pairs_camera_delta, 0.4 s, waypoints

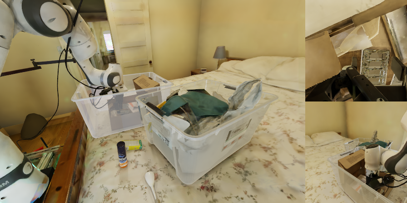R -247 65 932, -3 88 47, 4 -47 88, 59. Camera 431, -8 -89 -45

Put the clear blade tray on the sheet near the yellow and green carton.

position x=+3 y=+15 z=+10 rotation rx=+0.3 ry=+0.5 rz=-0.6 grip=-1
